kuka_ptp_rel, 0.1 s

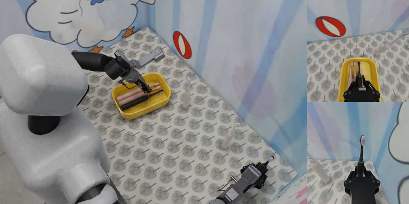R joints -10 29 4 -90 27 3 4, 533 -363 93, 98 4 -21, 4 -100 0, 24. L joints -29 49 48 -117 -109 45 68, 421 174 83, 45 -8 -89, -17 -99 0, 17. Camera 12 -403 1118, 32 42 -85, 80 -60 0

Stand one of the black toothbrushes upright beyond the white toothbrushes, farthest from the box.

R: PTP_REL {A1 0.04, A2 -0.05, A3 -0.06, A4 0.19, A5 -0.05, A6 -0.17, A7 0.04}
R: GRIP(0.2)
L: PTP_REL {A1 -0.06, A2 -1.27, A3 0.76, A4 2.54, A5 2.88, A6 0.07, A7 -2.40}
L: GRIP(16.6)
